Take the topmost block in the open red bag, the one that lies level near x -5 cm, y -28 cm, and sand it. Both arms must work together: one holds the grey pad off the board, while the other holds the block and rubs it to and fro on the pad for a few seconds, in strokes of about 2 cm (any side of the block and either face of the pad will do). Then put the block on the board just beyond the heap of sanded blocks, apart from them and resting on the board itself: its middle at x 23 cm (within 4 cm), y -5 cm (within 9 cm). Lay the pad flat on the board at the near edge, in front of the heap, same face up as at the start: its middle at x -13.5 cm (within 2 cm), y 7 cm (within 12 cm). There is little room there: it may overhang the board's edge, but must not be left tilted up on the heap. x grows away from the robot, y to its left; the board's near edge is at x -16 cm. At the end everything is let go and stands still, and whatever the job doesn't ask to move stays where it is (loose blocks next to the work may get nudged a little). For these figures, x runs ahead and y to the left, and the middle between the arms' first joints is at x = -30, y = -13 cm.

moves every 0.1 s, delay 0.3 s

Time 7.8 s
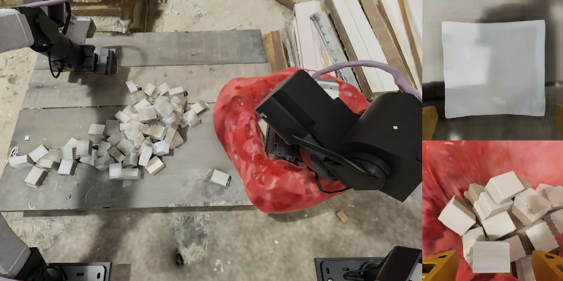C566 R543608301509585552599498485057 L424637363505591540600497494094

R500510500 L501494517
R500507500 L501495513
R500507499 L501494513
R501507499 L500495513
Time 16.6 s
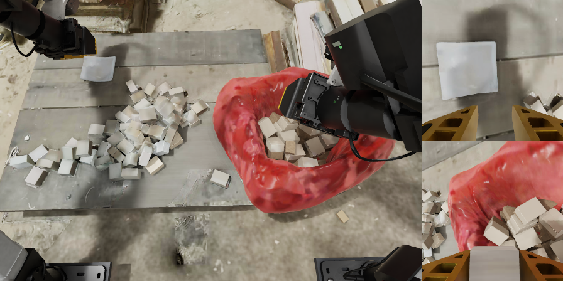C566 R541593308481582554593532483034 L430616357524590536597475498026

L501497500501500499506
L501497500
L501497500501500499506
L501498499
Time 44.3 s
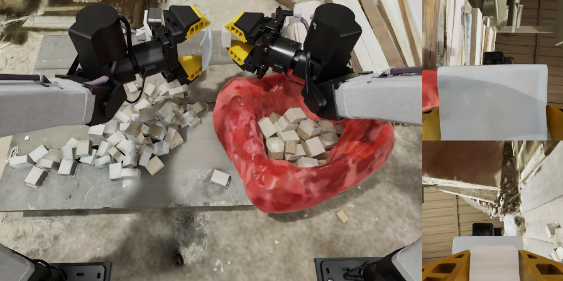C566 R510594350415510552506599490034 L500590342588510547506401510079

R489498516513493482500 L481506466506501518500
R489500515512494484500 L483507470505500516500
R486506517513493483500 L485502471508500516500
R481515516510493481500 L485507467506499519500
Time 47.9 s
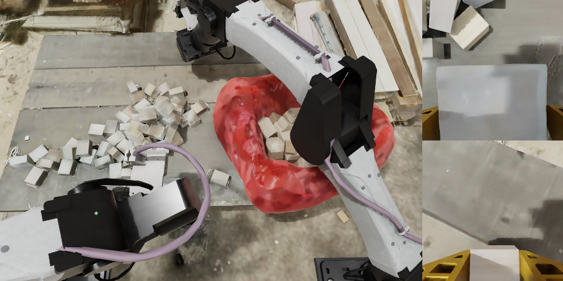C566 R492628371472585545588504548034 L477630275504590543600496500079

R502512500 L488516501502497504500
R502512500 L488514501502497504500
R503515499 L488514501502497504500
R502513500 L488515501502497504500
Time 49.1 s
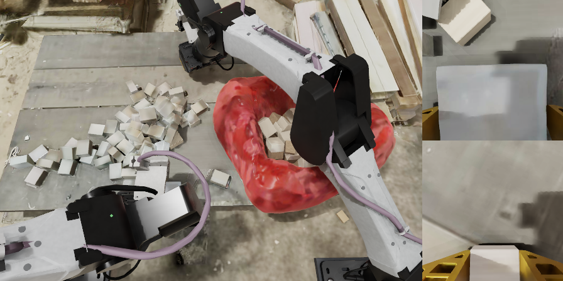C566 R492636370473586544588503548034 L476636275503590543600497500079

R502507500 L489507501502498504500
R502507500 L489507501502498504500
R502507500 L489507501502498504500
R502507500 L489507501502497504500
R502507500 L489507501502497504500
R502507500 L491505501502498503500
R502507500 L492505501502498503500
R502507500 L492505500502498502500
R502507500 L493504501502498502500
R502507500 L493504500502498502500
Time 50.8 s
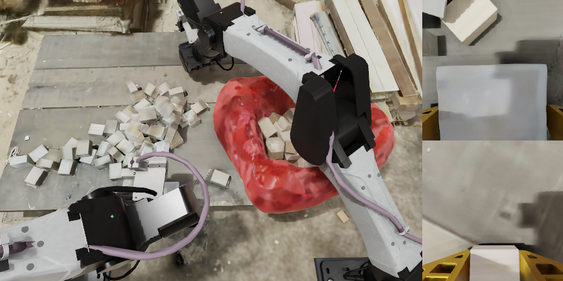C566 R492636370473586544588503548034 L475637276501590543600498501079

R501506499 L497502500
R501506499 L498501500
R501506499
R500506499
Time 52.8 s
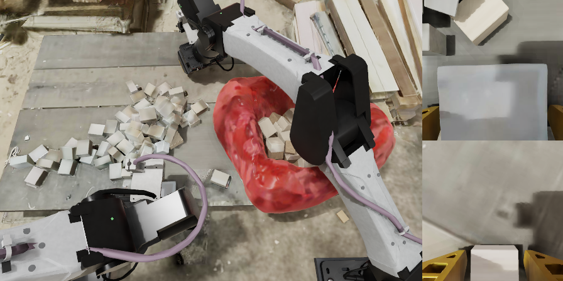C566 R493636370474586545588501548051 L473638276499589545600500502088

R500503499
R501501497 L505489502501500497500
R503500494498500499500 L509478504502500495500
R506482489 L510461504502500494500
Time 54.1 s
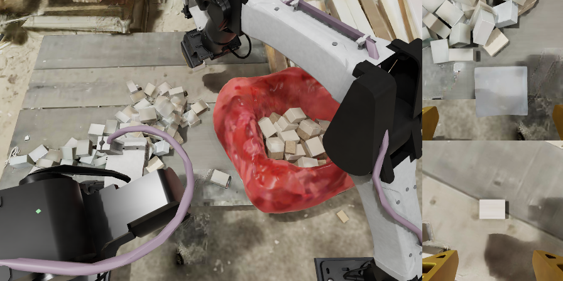C566 R500616359477588541587500549059 L471613275499589545600500503093

R502486496502501502500 L503496501
R501485498503501503500 L503499500499501500500
R500485499503501503500 L502502499
R500483499503501503500 L502502500
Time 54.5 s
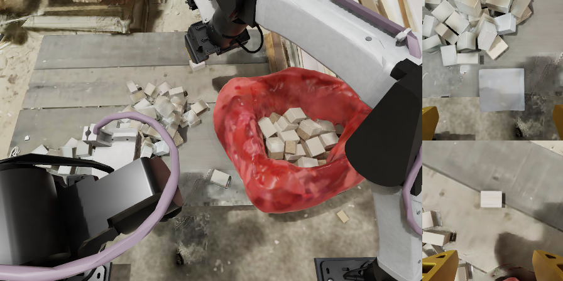C566 R502610356477588542587500549059 L470607276500589546600499503093

R500481499503501503500
R500481499503501503500
R500481499503501503500
R500481499503501503500
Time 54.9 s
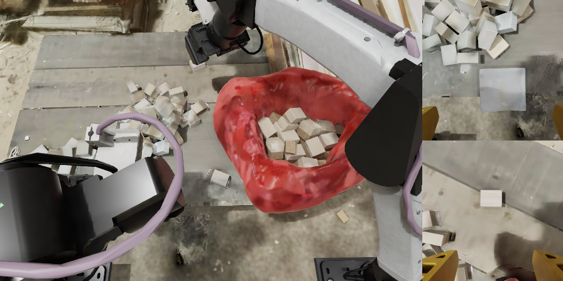C566 R502611356477588542587500549059 L470608276499589545600500502093

R500481499503501503500
R500482499503501503500
R500484499503501503500
R500492500
hold
R501505499
R501505499
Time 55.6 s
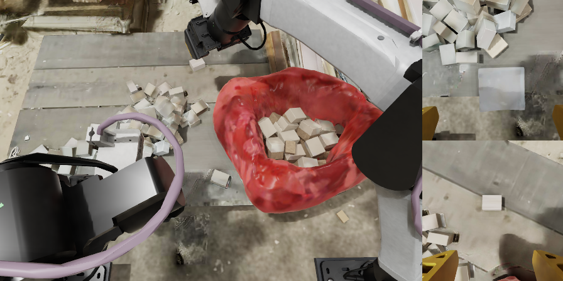C566 R502605356475586545587501549059 L470608276500590545600499502093

R501505499
R501504499
R501504499
R501503499
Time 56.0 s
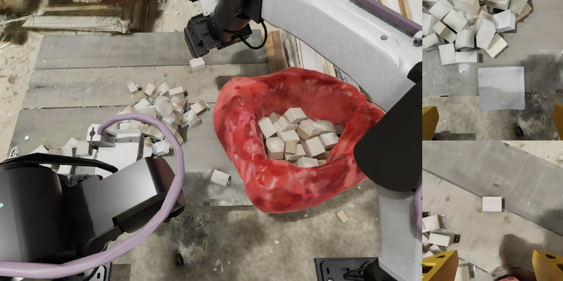C566 R502605356474586545587501549059 L470608275500590544600499501093

R501502499
hold
hold
hold
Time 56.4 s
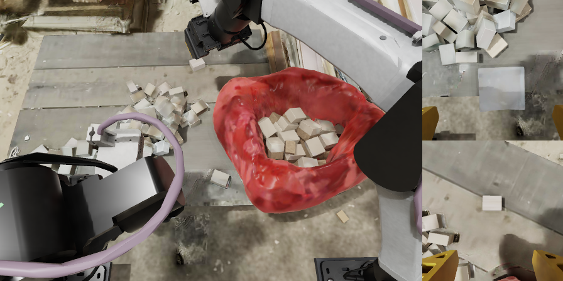C566 R502606356475586544587501549059 L470608276500590544600499502093

hold
hold
hold
hold
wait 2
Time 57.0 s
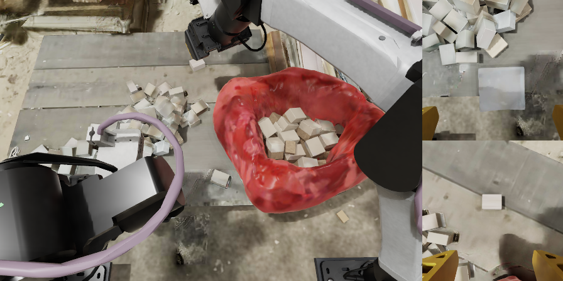C566 R502606356475586544588501548059 L470608276500590544600499502093

hold
hold
hold
hold
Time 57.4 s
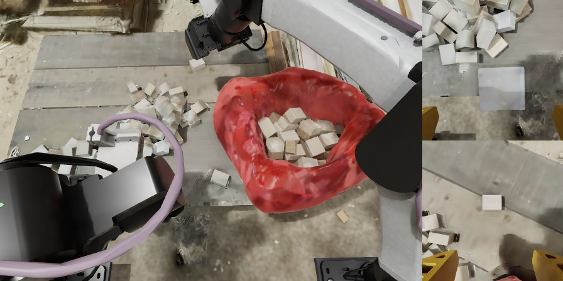C566 R502606356475586544588501548059 L470608276500590544600499502093

hold
hold
hold
hold
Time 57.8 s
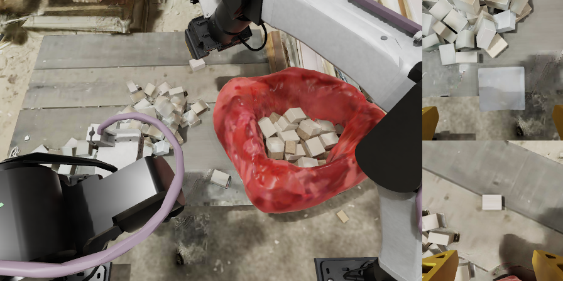C566 R502606356475586544588501548059 L470608276500590544600499502093

hold
hold
hold
hold
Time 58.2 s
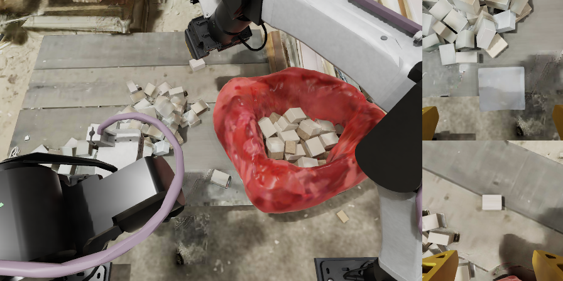C566 R502606356475586544588501548059 L470608276500590544600499502093

done
